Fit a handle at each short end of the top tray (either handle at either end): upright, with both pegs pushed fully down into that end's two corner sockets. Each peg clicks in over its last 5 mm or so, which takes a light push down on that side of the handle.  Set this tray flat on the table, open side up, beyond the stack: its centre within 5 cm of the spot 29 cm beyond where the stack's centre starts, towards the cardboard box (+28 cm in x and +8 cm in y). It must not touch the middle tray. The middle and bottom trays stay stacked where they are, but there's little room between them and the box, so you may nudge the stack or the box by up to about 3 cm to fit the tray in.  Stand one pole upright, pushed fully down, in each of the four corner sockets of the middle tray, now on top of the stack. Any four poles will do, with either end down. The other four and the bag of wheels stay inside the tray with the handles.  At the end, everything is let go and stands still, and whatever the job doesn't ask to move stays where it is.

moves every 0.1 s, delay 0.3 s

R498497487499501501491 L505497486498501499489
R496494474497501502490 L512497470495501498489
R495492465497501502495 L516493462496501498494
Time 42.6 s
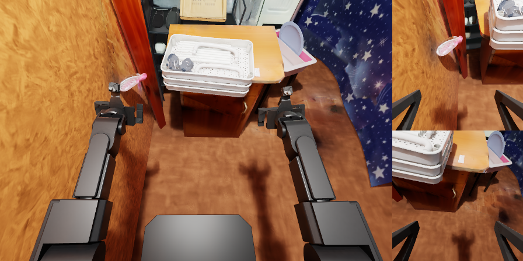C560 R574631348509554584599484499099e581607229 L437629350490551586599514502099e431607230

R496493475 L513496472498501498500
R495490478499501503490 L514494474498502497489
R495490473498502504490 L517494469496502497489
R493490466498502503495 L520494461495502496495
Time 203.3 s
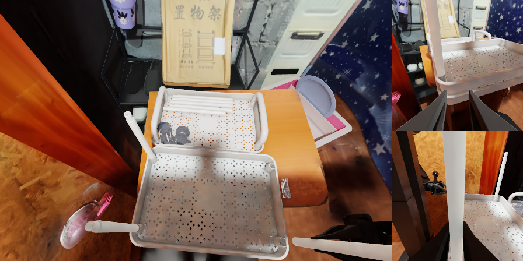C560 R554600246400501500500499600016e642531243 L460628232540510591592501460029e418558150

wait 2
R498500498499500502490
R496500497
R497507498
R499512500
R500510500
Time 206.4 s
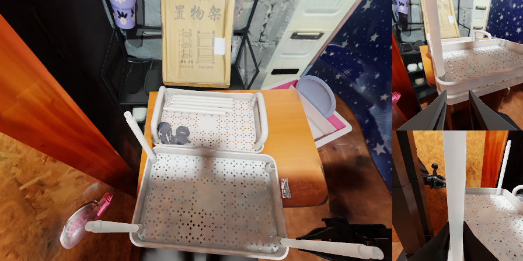C560 R553613245400500500500500600016e638544248 L460628232540510591592501460029e418558150

hold
R500504500
R500508500
R500509499
R500505500
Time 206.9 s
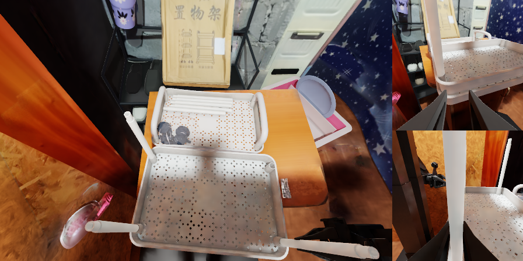C560 R553614245400499500500500600016e638545248 L460628232540510591592501460029e418558150

R500504500
R500505500
R499507499
R500508500
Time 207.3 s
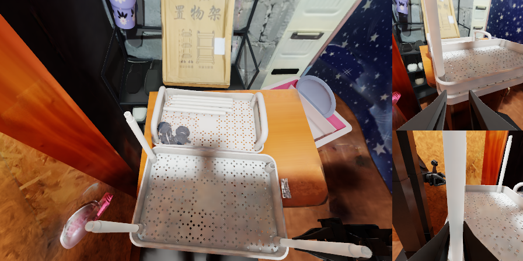C560 R553617245400499500500500600016e637547249 L460628232540510591592501460029e418558150

R500505500
hold
hold
hold
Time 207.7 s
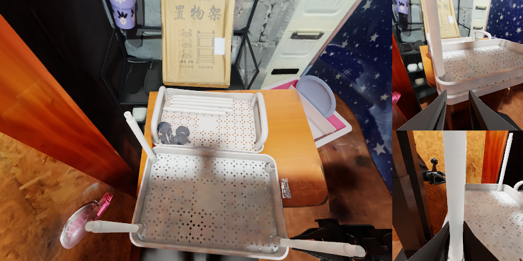C560 R553620245400499499499500600016e636549249 L460628232540510591592501460029e418558150

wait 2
R500499500500500501517
R500499500500500501517
R500499499500500500515
hold
R500498500
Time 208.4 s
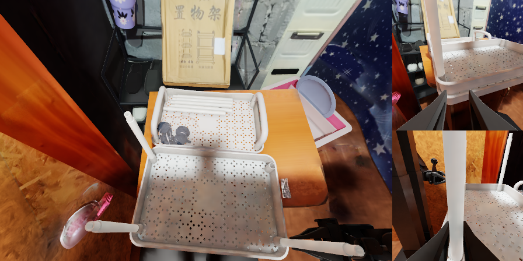C560 R553620245400499500500500600023e636550250 L460628232540510591592501460029e418558150

R500498500
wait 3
R515499501
R530499501
R541503504501501497500
R535504505501501495500
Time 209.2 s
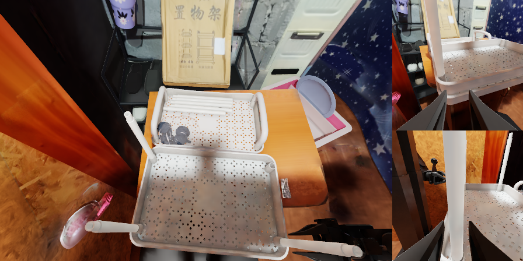C560 R553619245400496499499500600031e636549249 L460628232540510591592501460029e418558150

R519498518501501490500
R504489533501501489500
R501478544504503490500
R501482531504503494500
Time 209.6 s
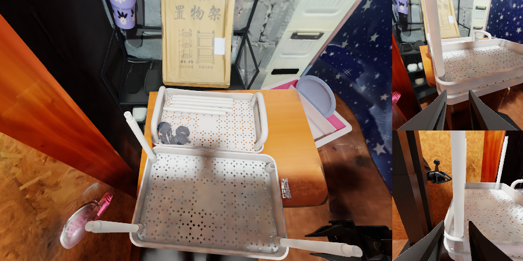C560 R563621245400502498498503600031e638545248 L460628232540510591592501460029e418558150

R498482529504502494500
R495484533502502490500
R494476545505503491500
R496480533504502494500
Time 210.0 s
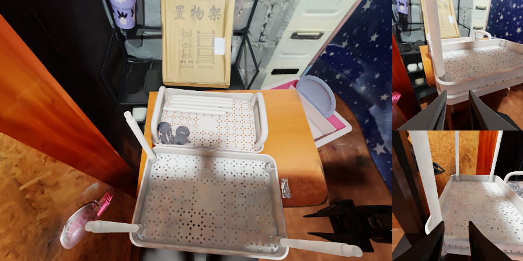C560 R563618255401513499500502600031e639538249 L460628232540510591592501460029e418558150

R496482530503502494500
R496482535502502490500
R495476543505502490500
R497479532505502494500
